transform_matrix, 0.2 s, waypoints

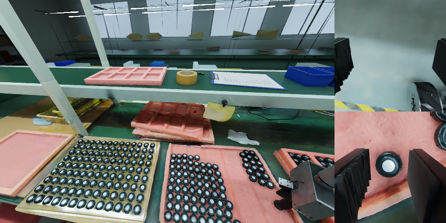R 529 -420 63, 6 8 -99, 79 -62 0, 32. L 406 449 -331, 23 1 -97, 1 -100 -1, 72. Base. Camera 367 -2 585, 82 2 -58, 1 -100 -2
right matrix: 0.613 0.788 0.061 0.529 0.784 -0.616 0.080 -0.420 0.101 -0.001 -0.995 0.063; gripper: 0.032
left matrix: 0.974 0.008 0.227 0.406 0.005 -1.000 0.012 0.449 0.227 -0.010 -0.974 -0.331; gripper: 0.072
base: 0.000 0.000 0.000

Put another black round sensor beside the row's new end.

right matrix: 0.611 0.789 0.061 0.529 0.785 -0.614 0.081 -0.420 0.101 -0.002 -0.995 0.053
left matrix: 0.974 0.010 0.227 0.406 0.007 -1.000 0.012 0.449 0.227 -0.010 -0.974 -0.331
base: 0.000 0.000 0.001
